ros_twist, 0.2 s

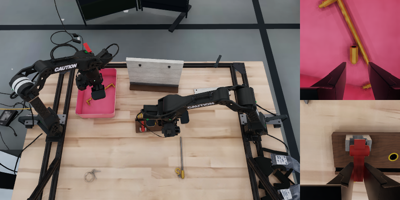R 39 -59 54, 14 1 -99, -8 100 0, 11. L 206 262 62, -1 -1 -100, 97 25 -1, 25. Camera -305 10 1041, 41 0 -91, 0 -100 -1

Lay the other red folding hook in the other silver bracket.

right_twist: {linear: {x: -0.001, y: 0.001, z: -0.014}, angular: {x: 0.00, y: 0.00, z: 0.00}}
right_gripper: {position: 0.000}
left_twist: {linear: {x: 0.000, y: 0.000, z: 0.000}, angular: {x: 0.00, y: 0.00, z: 0.00}}
left_gripper: {position: 0.024}
